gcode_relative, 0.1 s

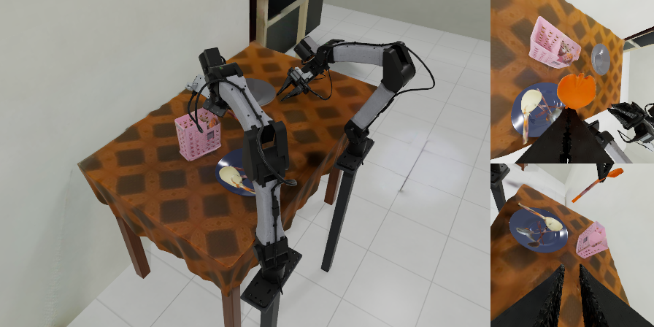R 276 -205 221, 38 80 -47, 85 -10 52, 24. L 360 37 290, 38 -51 -77, -3 -84 54, 1. Camera -258 837 983, 40 -61 -68, -84 -55 0

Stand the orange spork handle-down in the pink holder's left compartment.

T2 G91 G1 X9.7 Y1.9 Z5.3 A1.7 B-3.5 C-1.3 S0.0
